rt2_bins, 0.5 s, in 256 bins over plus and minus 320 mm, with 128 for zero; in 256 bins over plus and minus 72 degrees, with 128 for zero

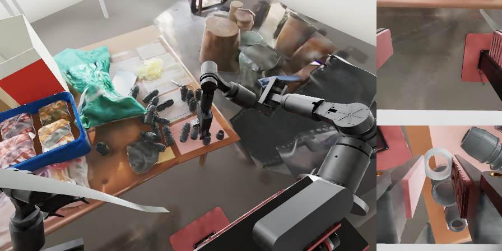R 418 -143 130, 0 1 -100, 95 -30 -1, 25. L 364 469 168, -1 -1 -100, 1 -100 1, 86. Camera 27 175 1036, 44 -27 -85, -50 -87 2

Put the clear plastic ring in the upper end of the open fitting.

0 131 116 130 128 128 128 195 128 128 128 128 128 128 0
